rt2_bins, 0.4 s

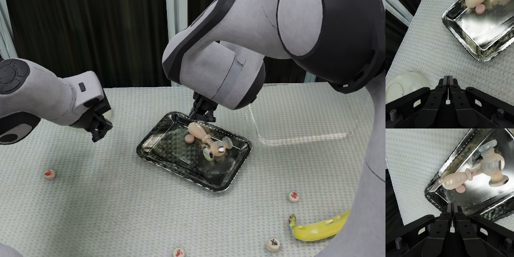R 573 -75 108, 23 34 -91, -95 -10 -28, 1. L 559 146 93, 43 -33 -84, -88 -36 -31, 1. Camera -142 -34 816, 68 -3 -73, -5 -100 0

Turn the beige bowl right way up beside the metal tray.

0 148 166 126 138 121 125 255 160 168 129 126 112 103 254
